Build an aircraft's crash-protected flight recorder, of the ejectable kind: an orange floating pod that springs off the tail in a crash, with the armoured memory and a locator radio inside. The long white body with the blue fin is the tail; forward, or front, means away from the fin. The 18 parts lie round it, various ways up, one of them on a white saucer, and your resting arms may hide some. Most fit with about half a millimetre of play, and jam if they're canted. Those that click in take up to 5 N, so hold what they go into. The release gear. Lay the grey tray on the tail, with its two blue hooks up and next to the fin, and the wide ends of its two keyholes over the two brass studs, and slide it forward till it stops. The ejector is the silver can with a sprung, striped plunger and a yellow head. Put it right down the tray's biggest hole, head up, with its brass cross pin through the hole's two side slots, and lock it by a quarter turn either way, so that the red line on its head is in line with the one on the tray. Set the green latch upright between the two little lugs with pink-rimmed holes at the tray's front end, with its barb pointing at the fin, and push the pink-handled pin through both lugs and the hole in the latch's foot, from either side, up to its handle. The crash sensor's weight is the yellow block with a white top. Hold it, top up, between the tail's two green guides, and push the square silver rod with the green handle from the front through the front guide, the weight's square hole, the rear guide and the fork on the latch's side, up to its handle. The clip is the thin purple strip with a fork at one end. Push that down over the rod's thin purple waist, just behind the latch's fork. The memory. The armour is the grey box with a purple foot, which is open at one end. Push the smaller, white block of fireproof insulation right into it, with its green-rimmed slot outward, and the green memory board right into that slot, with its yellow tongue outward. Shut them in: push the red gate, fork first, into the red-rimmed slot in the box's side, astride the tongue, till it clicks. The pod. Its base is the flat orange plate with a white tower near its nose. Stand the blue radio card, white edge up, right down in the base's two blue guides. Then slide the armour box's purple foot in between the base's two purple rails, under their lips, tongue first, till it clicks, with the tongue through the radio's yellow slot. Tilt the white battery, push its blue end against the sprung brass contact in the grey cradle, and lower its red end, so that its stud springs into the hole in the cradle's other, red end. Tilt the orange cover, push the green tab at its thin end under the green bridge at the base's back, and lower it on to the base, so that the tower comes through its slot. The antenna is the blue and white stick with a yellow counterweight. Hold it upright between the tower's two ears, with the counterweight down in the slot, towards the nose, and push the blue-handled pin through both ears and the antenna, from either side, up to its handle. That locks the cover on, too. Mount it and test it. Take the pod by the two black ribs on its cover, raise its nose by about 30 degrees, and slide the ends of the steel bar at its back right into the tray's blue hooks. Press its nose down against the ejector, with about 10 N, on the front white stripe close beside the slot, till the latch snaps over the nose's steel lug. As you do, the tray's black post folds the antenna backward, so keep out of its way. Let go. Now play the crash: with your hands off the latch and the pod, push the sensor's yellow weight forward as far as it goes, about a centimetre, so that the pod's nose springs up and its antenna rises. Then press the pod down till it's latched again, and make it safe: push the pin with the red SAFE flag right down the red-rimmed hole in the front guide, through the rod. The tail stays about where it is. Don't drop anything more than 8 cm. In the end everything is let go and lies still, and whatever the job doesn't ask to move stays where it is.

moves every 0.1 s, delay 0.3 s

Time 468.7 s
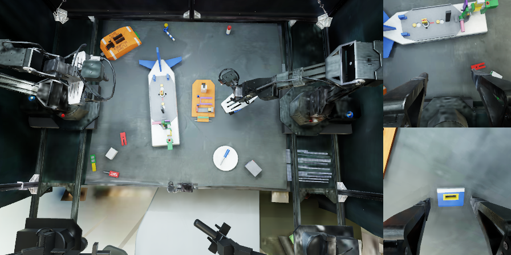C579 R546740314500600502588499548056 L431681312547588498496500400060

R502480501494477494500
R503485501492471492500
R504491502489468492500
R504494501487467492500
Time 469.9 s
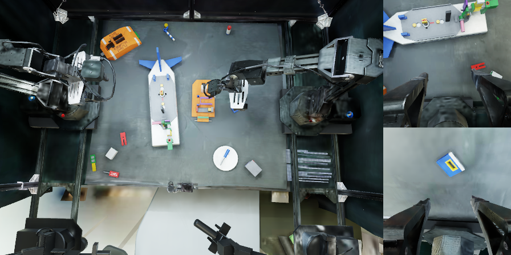C579 R551728315529593478511519598056 L431681312547588498496500400060

R498498498475473504500
R497498498474473506500
R497498498474474508500
R496498498473475509500
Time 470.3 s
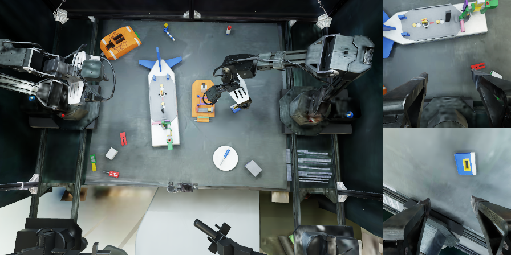C579 R551727315538586465475546585056 L431681312547588498496500400060

R495498498472476510500
R495498498472477511500
R495498498471479513500
R495499498471479514500
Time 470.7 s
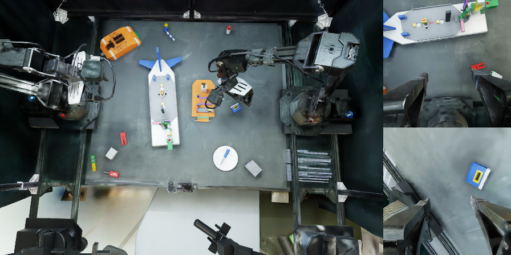C579 R551727315544576453445565553056 L431681312547588498496500400060

R494499499471481515500
R493499498471482516500
R493499499470483518500
R493499500470484519500
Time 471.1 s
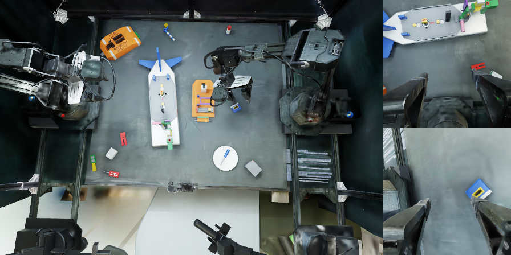C579 R549727315548565441425565511056 L431681312547588498496500400060

R493499501471486520500
R492499501471487520500
R492499501473489520500
R492500502475491520500
